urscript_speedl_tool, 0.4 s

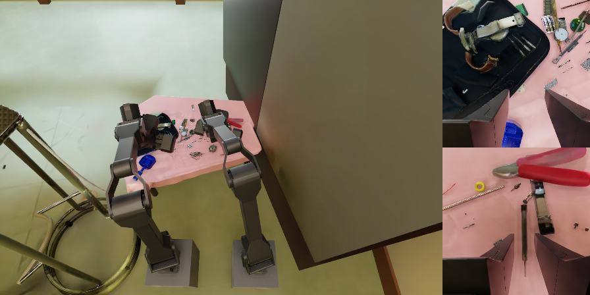R -7 856 575, 15 87 48, 95 0 -30, 19. L -256 791 501, 10 88 47, 97 2 -25, 35. Camera 873, -1 86 51, 100 1 0

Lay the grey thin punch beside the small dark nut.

speedl(in_tool([0.000, 0.000, 0.001, 0.01, 0.00, 0.00]), a=5) # right
rq_move(255) # right
speedl(in_tool([0.052, 0.023, 0.031, 0.05, 0.04, -0.08]), a=5) # left
rq_move(153) # left
